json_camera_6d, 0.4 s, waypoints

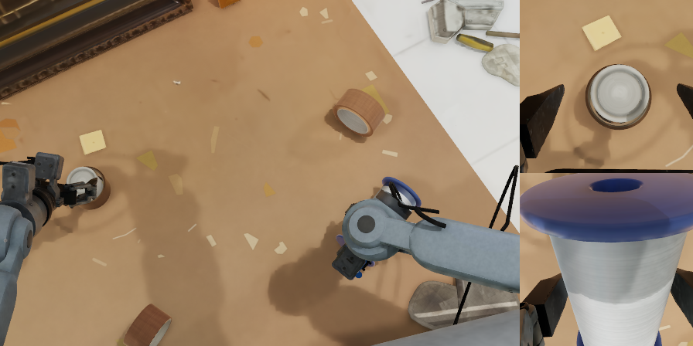R 230 109 1175, 19 7 98, -77 -61 19, 75. L -361 7 1126, 8 -29 95, 99 14 -4, 90. Camera 1190, 0 -31 -95
{"right": {"position": [0.230, 0.109, 1.175], "rotation": [-0.608, 0.791, 0.066, -0.770, -0.608, 0.194], "gripper": 0.075}, "left": {"position": [-0.361, 0.007, 1.126], "rotation": [0.119, -0.947, -0.298, 0.990, 0.137, -0.040], "gripper": 0.090}}

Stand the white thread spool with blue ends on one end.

{"right": {"position": [0.201, 0.094, 1.145], "rotation": [-0.713, 0.698, -0.075, -0.700, -0.701, 0.135], "gripper": 0.033}, "left": {"position": [-0.361, 0.007, 1.126], "rotation": [0.120, -0.947, -0.298, 0.990, 0.137, -0.038], "gripper": 0.090}}
